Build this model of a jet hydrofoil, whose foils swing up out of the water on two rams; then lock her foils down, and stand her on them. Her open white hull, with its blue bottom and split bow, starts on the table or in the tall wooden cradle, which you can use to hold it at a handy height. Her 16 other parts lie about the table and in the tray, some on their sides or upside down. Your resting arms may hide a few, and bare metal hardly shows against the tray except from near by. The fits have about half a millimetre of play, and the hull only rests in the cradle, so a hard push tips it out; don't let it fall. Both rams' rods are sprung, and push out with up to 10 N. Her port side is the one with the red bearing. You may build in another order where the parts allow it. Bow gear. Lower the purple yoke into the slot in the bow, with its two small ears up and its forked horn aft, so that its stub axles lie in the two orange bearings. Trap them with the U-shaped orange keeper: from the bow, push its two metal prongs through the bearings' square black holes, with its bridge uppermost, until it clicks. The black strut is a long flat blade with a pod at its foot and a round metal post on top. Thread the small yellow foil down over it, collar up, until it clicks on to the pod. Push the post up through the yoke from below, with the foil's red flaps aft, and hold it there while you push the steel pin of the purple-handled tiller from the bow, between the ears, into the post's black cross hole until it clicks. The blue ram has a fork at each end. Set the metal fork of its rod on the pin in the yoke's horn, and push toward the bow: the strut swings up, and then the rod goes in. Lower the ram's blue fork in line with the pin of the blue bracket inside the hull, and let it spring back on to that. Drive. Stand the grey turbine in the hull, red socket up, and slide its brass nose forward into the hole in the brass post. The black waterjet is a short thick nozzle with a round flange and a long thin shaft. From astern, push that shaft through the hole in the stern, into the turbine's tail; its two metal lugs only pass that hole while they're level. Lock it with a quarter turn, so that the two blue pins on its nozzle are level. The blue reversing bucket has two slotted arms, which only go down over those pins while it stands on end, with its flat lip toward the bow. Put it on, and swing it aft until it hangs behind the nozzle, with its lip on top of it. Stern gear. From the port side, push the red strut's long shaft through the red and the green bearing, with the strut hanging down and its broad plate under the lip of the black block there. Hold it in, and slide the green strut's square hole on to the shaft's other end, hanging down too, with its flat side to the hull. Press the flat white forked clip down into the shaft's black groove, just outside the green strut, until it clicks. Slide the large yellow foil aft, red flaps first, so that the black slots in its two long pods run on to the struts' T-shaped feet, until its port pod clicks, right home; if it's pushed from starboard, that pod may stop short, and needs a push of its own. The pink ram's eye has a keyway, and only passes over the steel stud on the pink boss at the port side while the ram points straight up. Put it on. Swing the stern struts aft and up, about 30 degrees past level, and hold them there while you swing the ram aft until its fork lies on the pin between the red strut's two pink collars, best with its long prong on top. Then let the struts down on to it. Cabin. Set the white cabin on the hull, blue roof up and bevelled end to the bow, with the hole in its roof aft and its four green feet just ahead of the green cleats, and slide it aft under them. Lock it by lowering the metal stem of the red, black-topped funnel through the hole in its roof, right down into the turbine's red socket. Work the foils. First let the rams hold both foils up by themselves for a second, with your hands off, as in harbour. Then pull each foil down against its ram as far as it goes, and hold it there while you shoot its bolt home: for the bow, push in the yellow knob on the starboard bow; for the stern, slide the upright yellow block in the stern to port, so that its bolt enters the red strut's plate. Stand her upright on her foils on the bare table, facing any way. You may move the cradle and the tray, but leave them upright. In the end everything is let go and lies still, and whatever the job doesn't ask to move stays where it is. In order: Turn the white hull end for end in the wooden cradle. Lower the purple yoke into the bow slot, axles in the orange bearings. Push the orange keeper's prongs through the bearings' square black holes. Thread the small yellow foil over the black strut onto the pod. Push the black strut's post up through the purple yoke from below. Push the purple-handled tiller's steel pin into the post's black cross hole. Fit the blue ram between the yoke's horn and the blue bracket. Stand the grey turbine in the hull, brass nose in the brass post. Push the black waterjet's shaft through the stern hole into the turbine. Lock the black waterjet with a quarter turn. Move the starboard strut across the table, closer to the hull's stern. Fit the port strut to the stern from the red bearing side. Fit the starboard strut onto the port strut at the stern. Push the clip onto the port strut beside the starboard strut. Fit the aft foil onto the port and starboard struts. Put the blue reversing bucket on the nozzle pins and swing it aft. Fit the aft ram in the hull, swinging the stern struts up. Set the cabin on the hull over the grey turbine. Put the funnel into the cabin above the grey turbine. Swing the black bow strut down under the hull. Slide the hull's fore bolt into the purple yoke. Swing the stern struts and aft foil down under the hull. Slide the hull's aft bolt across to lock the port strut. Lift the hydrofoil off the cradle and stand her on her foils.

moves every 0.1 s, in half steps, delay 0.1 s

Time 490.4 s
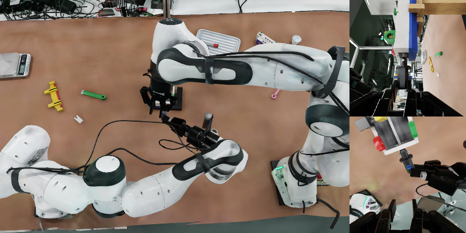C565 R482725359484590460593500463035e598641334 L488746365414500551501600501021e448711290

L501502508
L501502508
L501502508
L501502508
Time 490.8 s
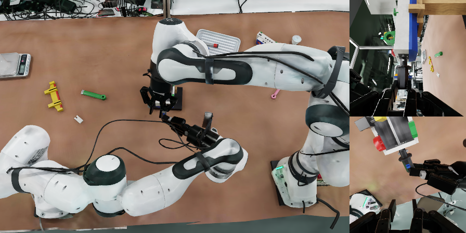C565 R482725359484590460593500463035e598641334 L488746366414500550501600501021e448711290

L502502510
L504502509
L504502509
L503502507e500492506
L503502507e500490506
L503502507
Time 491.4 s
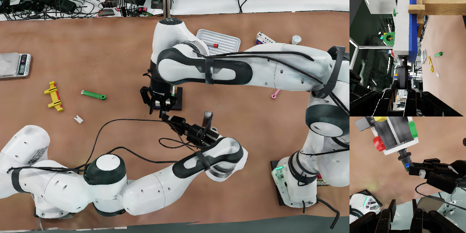C565 R482725359484590460593500463035e598641334 L488746366413501550501600501021e448711291

L502500506
L500500506
L500500506
L500500506
L500500506
L500500506
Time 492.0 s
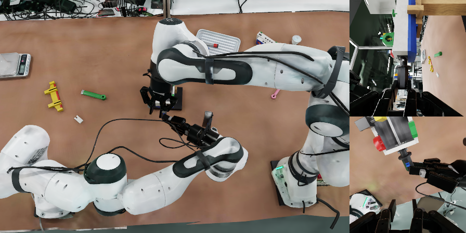C565 R482725359484590460593500463035e598641334 L488746366413501550501600500021e448711291

L500500506
L500500506
L500498504
L500498504
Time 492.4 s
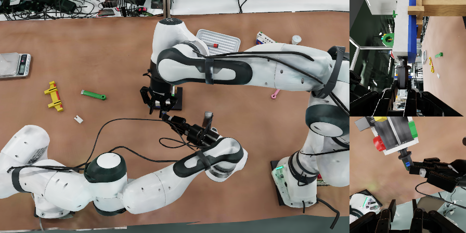C565 R482725359484590460593500463035e598641334 L488746367414500551500600501021e448711292

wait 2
L500500506
L501500508
L500500511
L501500513
L499500513
L500502515
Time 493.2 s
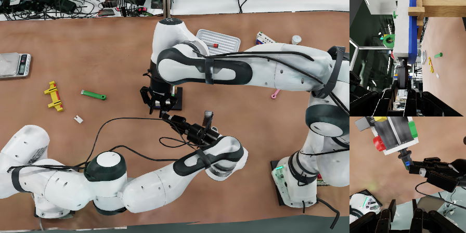C565 R482725359484590460593500463035e598641334 L488746367414500551501600501021e448710292

L500502517
L499502518
L499502513
L500502511
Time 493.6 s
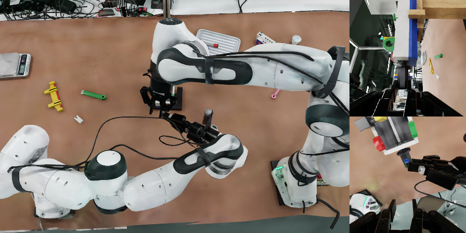C565 R482725359484590460593500463035e598641334 L488746369414501550501600501021e449710293

L500502506
hold
hold
hold
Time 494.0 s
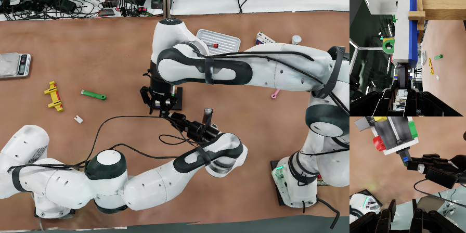C565 R482725359484590460593500463035e598641334 L488746370414501550501600501021e449710294

L502502504
L500500506
L500500511
L501500513
L501500513
L501500513
L500500500
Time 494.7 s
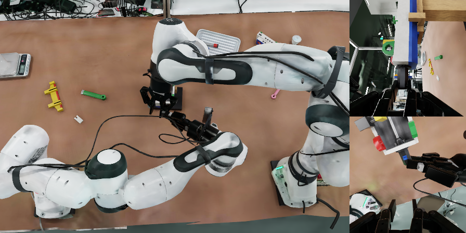C565 R482725359484590460593500463035e598641334 L488746371414501551502600501021e449710294

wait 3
L500500500500500500516
L500500500500500500516
L500500500500500500516
L500500500500500500509
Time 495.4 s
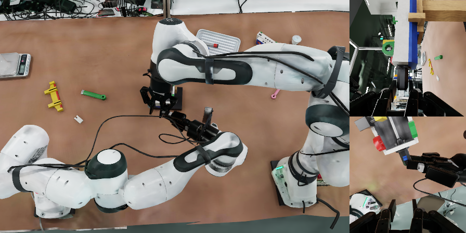C565 R482725359484590460593500463035e598641334 L488746371414501551502600501032e449710294

hold
L498498496
L498498496
L498498496
L498498496
L498498496
L498498496
L498498496
L498498496
L516498485
L530498477
L540498471
L537502479
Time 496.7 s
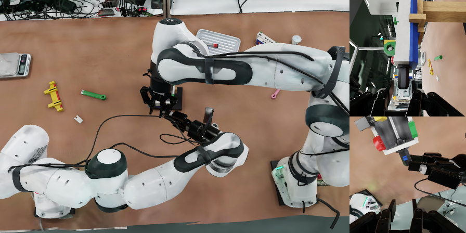C565 R482725359484590460593500463035e598641334 L489746370414501551502600502037e449711295

L535508486
L530512490
L529512491
L527512491
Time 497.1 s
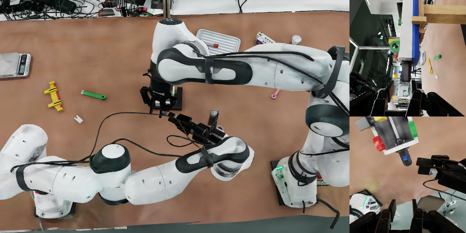C565 R482725359484590460593500463035e598641334 L494745367414501551503600502037e450717301

L521510494496506502500
L512510493
L507506491
L501504493
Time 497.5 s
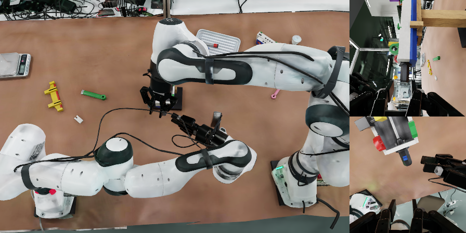C565 R482725359484590460593500463035e598641334 L497746366415501553502600502037e450723309

hold
hold
L496500502
L496502500
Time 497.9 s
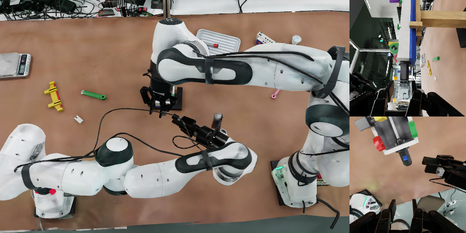C565 R482725359484590460593500463035e598641334 L497746366415501553503600502037e450724309

hold
hold
hold
hold
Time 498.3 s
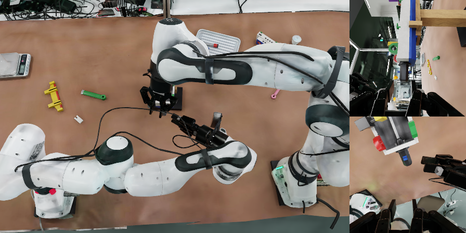C565 R482725359484590460593500463035e598641334 L497746366415501552502600501037e450725311

hold
hold
hold
hold
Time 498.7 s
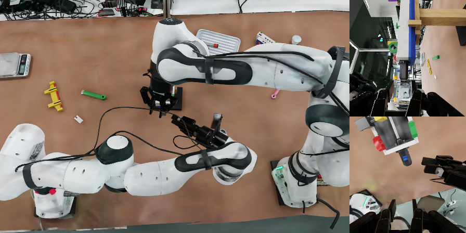C565 R482725359484590460593500463035e598641334 L497746365415501553502600501037e450725312

hold
hold
hold
hold
R517492510 L481502475502500499514
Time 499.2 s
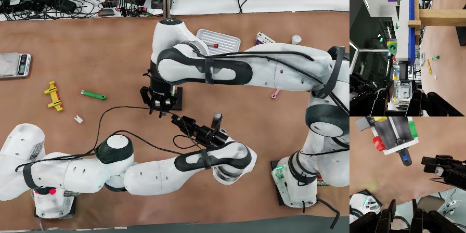C565 R482725359484590460593500463035e599641334 L497746366415502553502600501037e450726313

R533484523 L463506452502500499514
R550478533 L456514434503494501513e479576580
R545478527 L465518452e481566564
R538480515 L480516478
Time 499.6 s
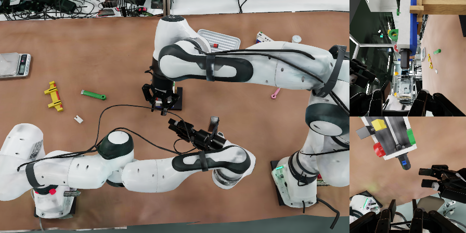C565 R484725363484590460593500463035e599641334 L492746358412500548501600501051e449730318

R529486501 L498508494499506498500
R526494494 L506494500500506496500
R524498495 L510484498500506496500
R524498495 L511482495500506496500
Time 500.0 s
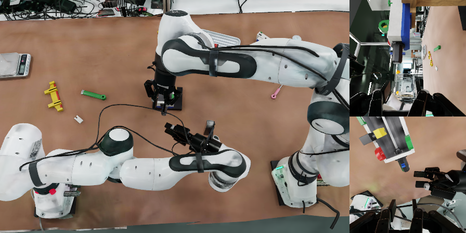C565 R486723364484590460593500463035e600640335 L490750357412499547499600501051e447736322

R524498495 L509484496500506496500
R522496495 L510484498500504496500
R522496495 L508484499500504496500
R522496495 L508484499500504496500
R522496495 L509484501501504497500
R522496495 L511484500500506496500
R520496496 L510484498500506496500
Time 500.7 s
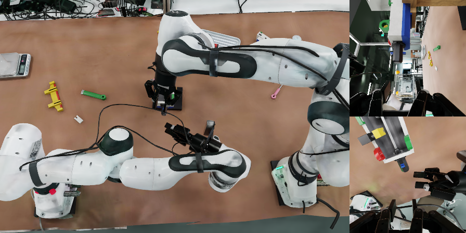C565 R486723364484590459593500463035e601640335 L490750357412499547499600501051e447736323

R516496496 L510484498502506495500
R509498496 L510484498502506495500
L510484498502506495500
L510484498502506495500
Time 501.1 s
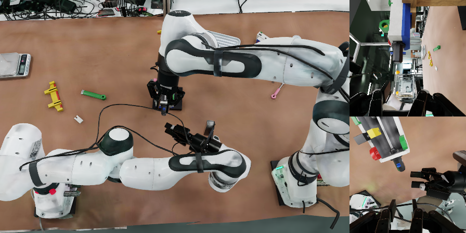C565 R489722363484590459593500464035e603639335 L490750357412499547499600501051e447736323

R498504505 L510484498502506495500
R498504505 L510486498500506496500
R498502505 L509490496498504496500
R496502506 L509492494498504496500
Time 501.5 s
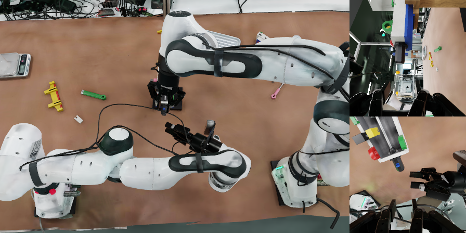C565 R489722363485590459593500464035e603639334 L490749357412498548500600503051e447736323

R495502504 L509494494
R495502504 L507494495
R495502504 L507496495
R496502506 L507496495
R496502506 L507496495
R496502506 L507496495
R497502503 L507496495
L507496495
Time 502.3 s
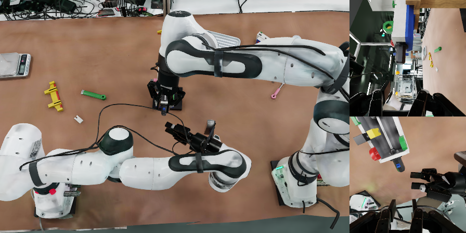C565 R489722363484590460593500464035e603639335 L490748357412499548500600503051e447736323

L507496495
L507496495
L507496495
L507496495
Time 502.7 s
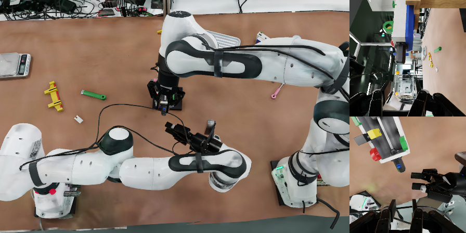C565 R489723364484590460593500464035e603639335 L490748357412499548500600502051e447736323

L505498496
L506498498
L504500498
L504500498
L504500498
L504500498
L506500498e500500496
L510498498e504494488
L514494497502502499500e508484477
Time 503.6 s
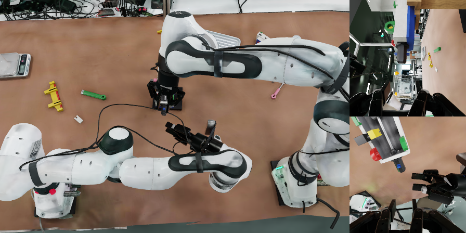C565 R489723364484590460593500464035e603639335 L491748357413500549501600502051e448735322

L519492499504502498500e510472461
L516490502506498500500e515460446
L511492511509492501500e515448431
L502494514509488501500e515436414
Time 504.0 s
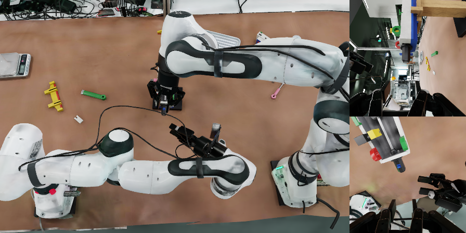C565 R489723364484590460593500464035e603639335 L496745354417504555505600501051e449732319

L490494513511484500500e512424398
L478496509508482499500e508414387
L470502506504484498500e501398374
L455502497504484500500e493390360
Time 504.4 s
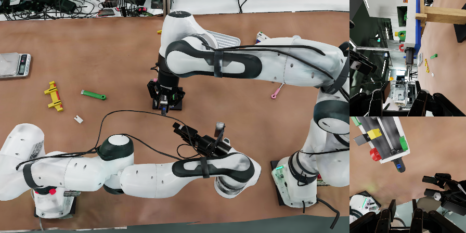C565 R489723364484590460593500464035e603639335 L499743355417506556509600503051e450726310

L431502489505482502500e482392354
L409512489504480500500e471394361
L392522494502480499500e464396370
L376530499499478498500e455398380
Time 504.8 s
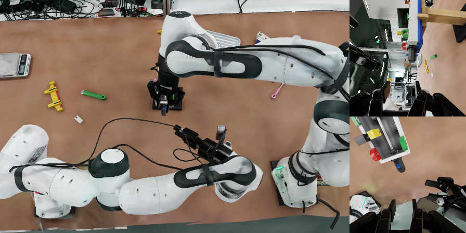C565 R489723364484590460593500463035e603639335 L499741351418507557510599503051e449714294

L364536499497478499500e451400390
L357540498496480500500e447406401
L355542499496480500500e445412412
L357542498496482500500e448420424
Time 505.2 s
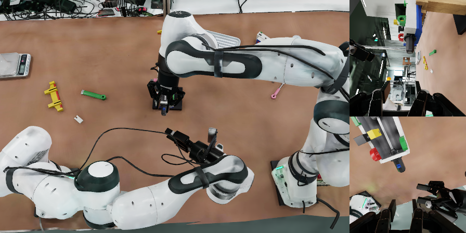C565 R489723364484590460593500463035e603639335 L490743348417508556511599501051e444703281

L362540500497482499500e450430436
L373536502497482499500e458442450
L390532506499482498500e468456463
L407528510502482499500e478468477
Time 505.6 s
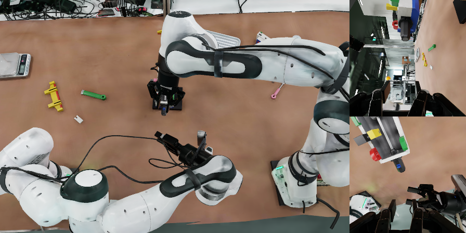C565 R489723364484590460593500463035e603639335 L480746346417510555511599499051e439695274

L422524515502484499500
L431522515502484499500
L434522514502484499500
L434522514504484498500
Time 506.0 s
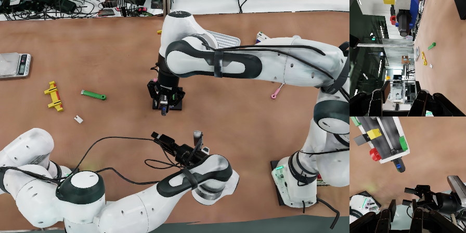C565 R489723364484590460593500463035e603639335 L478746346417510554511599498051e437693272

L434522514504484498500
L434522514504484498500
L436522513502484499500
L435522511502484499500
L438518512503486501500
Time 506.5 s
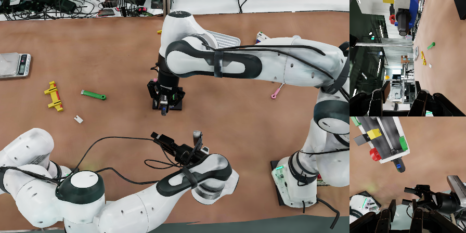C565 R489723364484590460593500463035e603639335 L477747346416511554512599498051e437693272

L441514513503486503500
L441514513503486503500
L443514513503486503500
L443514513503486503500
L443514513503486503500
L443514513503486503500
L443514514503486503500
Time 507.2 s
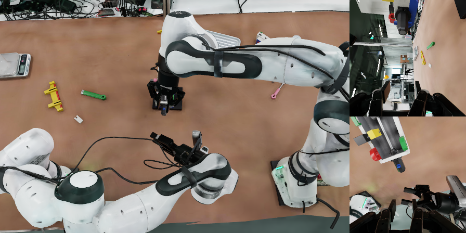C565 R489723364484590460593500463035e603639335 L477747345416512553513599498051e437692272

L446512516502488504500
L454508514502490504500
L461504511502492504500
L465504510502492504500
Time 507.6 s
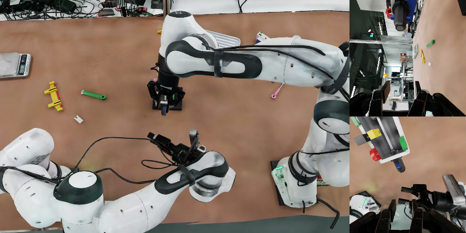C565 R489723364484590460593500463035e603639335 L474749346415512552513599499051e437692271

L466504512502492504500
L466504512502492506500
L465504514502492506500
L465504514502492506500
L467504514502492506500
L467504514502492506500
L467504514502492506500
R521490515 L437502519501488497500
R543480530 L409500526502484488500
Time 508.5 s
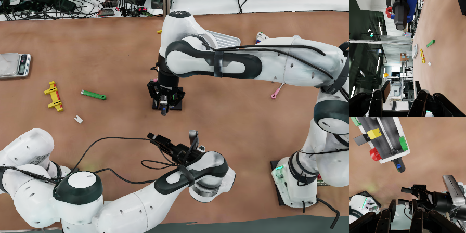C565 R489723364484590460593500463035e604639335 L473749346415512551513599499051e436691271

R561472544 L385498532500482483500
R556474536 L399494522498486486500
R564472534 L395494517496486484500
R568472535 L391496514496486480500
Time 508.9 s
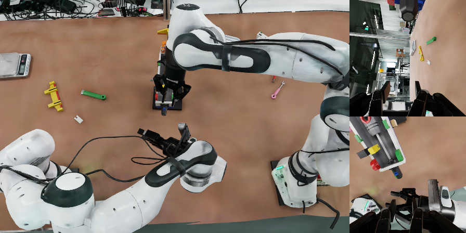C565 R495719370483591462592501461035e608637335 L463748350413518547521598501051e432684269

R574472539498494501500 L382498518495486478500
R560478530498494501500 L400500515496488484500
R562478531498494501500 L396500514495486483500
R566476534498492501500 L394502515497486482500
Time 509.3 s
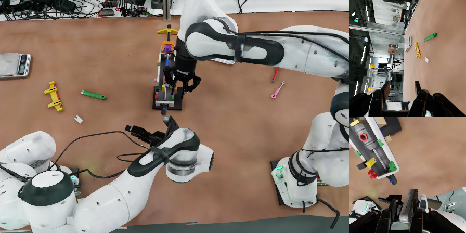C565 R503716375483591462592501460035e614636336 L452746352414528542531595501051e424673267

R572474540498492501500 L387502520497484477500
R558478530496492502500 L405502515496488484500
R561474533496494502500 L406504519494486481500
R567474537496494502500 L408504524495484476500
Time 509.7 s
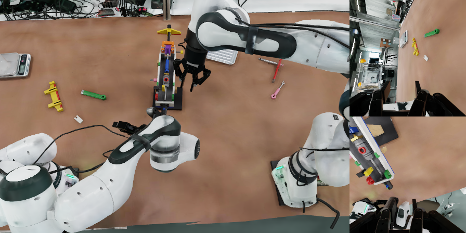C565 R512712381483591463592501460035e619635336 L440745356415537538541591502051e416663268

R573472541498494501500 L407502531495484472500
R556478531496494502500 L403502542495480465500
R536484515496492502500 L402504546493478462500
R518492501496492502500 L421508534494482470500
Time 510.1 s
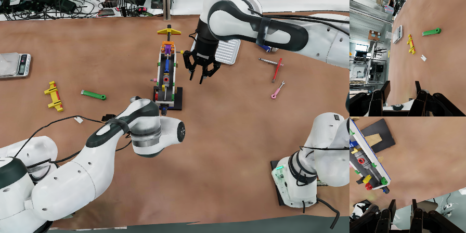C565 R520709387482591463592501460035e624634337 L430744362420551532554584505051e407655270

R507498497498492501500 L430510539493480468500
R505502496498492501500 L437510547495480465500
R499510487514490497500 L436504561494478459500
R493516477530490494500 L432500567495476457500
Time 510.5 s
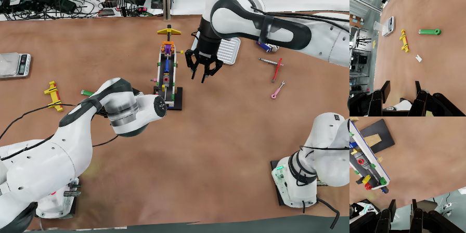C565 R521709387483591463592501460035e625634336 L421744370429566523569572509051e398648274

R484520466544490491500 L433500568493478455500
R479520454548492491500 L435500568493480455500
R481520449548492491500 L437498569493480455500
R486522454548494491500 L437496569493480455500
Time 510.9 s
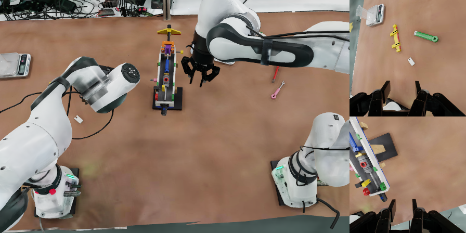C565 R519712384490598484594504466035e628633334 L413744382445583513583552518051e394644277

R489524461548494491500 L438494571493482455500
R488526464548494491500 L439496572493482455500
R485528467548494491500 L441500574493480455500
R483530468548496491500 L443504573493478455500
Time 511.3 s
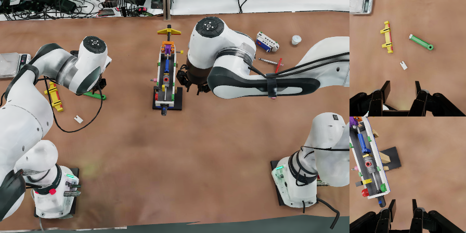C565 R517715378496599511595508471035e632633330 L405742394467594507591530527051e391642281

R481532469547496489500 L450514572493474457500
R479534470547496489500 L456522572494472459500
R474538474547496489500 L465536568495466465500
R467542477547496489500 L475546566494462470500
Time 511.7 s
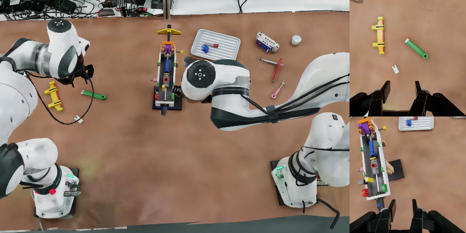C565 R515718372499593538596511476035e631633327 L398743405487599503590510542051e389638290

R460548482549496487500 L485558558495458478500
R456554483548498485500 L493568552496452484500
R455556484549500482500 L503576544496450491500
R451556485551500481500 L510580539498448494500
